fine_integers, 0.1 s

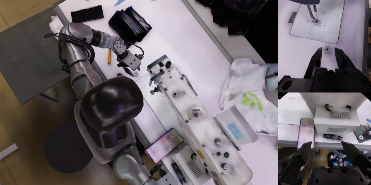R 76 -264 93, 67 6 -74, 8 -100 0, 81. L 193 167 33, 13 -63 -77, -98 -21 1, 33. Camera 55 -92 1051, 10 16 -98, 85 -53 0
7585,-26443,9320,-29026,-1213,-11116,8096,19332,16667,3327,20287,-16311,7299,3336

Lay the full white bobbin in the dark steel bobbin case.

7574,-26416,9324,-29020,-1232,-11108,8179,19436,16699,2999,20294,-16349,7326,3398
